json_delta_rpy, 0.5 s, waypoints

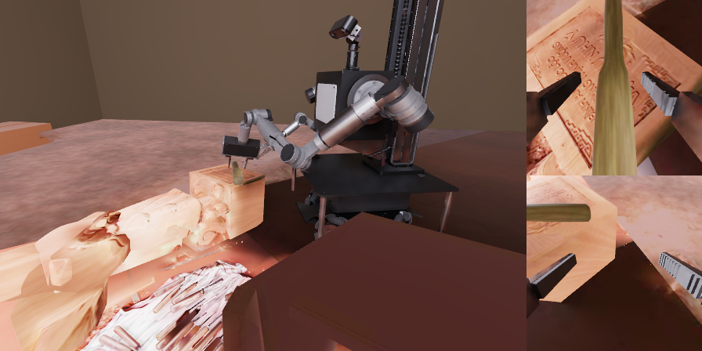R 317 -399 294, 79 0 -62, 0 -100 0, 92. L 432 -170 309, 14 -59 -79, -99 -3 -15, 65. Camera 436 1045 702, -10 -93 -34, -99 10 0

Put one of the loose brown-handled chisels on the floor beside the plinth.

{"left": {"position": {"x": 2.4, "y": 9.2, "z": 30.8}, "rotation": {"roll": -8.9, "pitch": -0.3, "yaw": -0.8}}}
